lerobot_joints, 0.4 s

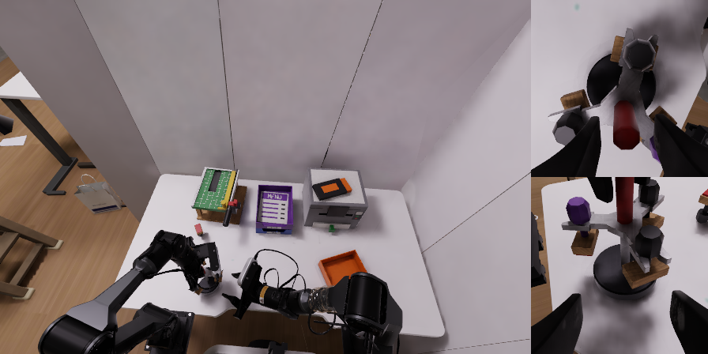R joints 75 111 -40 6 -35 -4, 127 127 99, 26 83 -49, 95 -30 0, 61. L joints -15 65 -33 -9 58 60, 158 230 140, 5 -16 -99, -94 -34 1, 37. Camera -99 12 972, 62 4 -79, 8 -100 2
{"right_j1.pos": 74.5, "right_j2.pos": 110.7, "right_j3.pos": -40.0, "right_j4.pos": 5.9, "right_j5.pos": -34.6, "right_j6.pos": -4.5, "right_grip.pos": 61, "left_j1.pos": -15.1, "left_j2.pos": 64.7, "left_j3.pos": -33.5, "left_j4.pos": -9.2, "left_j5.pos": 57.5, "left_j6.pos": 59.7, "left_grip.pos": 37}

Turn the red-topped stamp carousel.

{"right_j1.pos": 74.5, "right_j2.pos": 110.7, "right_j3.pos": -40.0, "right_j4.pos": 5.9, "right_j5.pos": -34.6, "right_j6.pos": -4.5, "right_grip.pos": 62, "left_j1.pos": -15.9, "left_j2.pos": 64.9, "left_j3.pos": -33.0, "left_j4.pos": -9.0, "left_j5.pos": 56.4, "left_j6.pos": 58.4, "left_grip.pos": 26}
